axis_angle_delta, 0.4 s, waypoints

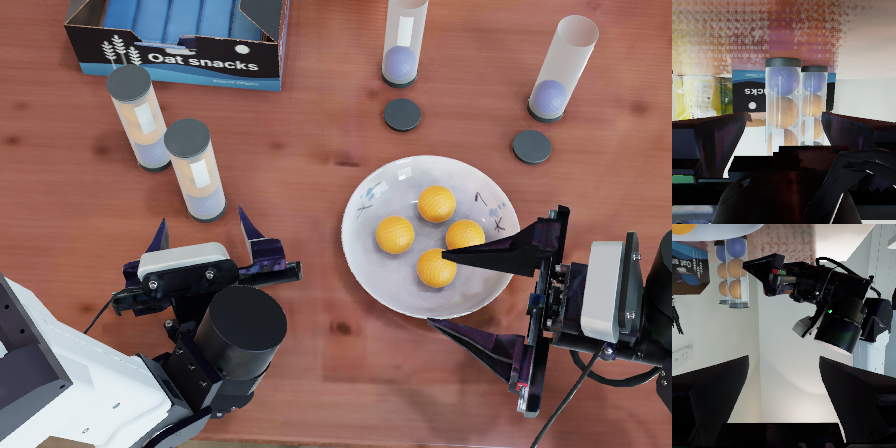R 235 -81 149, 22 97 -14, -98 22 -1, 57. L 330 140 59, 94 21 -26, -22 98 -1, 70. Camera -3 6 741, 44 1 -90, 4 -100 1

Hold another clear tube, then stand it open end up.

right position: 0.1 0.4 -0.1; rotation: -0.53 0.34 0.77 0.1; gripper: 5.8
left position: 4.2 0.8 -1.1; rotation: -0.13 0.00 -0.99 0.2; gripper: 7.0
